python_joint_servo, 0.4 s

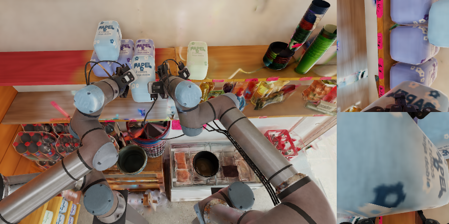R joints 114 -107 113 -154 -89 104, 444 38 489, 77 35 -53, 57 0 82, 53. L joints 35 -128 120 -132 -57 57, 433 166 500, 81 -22 -54, 56 0 83, 0. Camera -160 0 1096, 57 0 -82, -2 -100 -1
right.servo_j([1.993, -1.867, 1.968, -2.685, -1.561, 1.818])
right.gripper.move(0.053)
left.servo_j([0.615, -2.232, 2.096, -2.297, -0.994, 1.002])
left.gripper.move(0.000)

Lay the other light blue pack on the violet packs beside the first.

right.servo_j([1.932, -1.763, 1.733, -2.564, -1.492, 1.775])
right.gripper.move(0.052)
left.servo_j([0.803, -2.041, 1.872, -2.329, -1.146, 1.138])
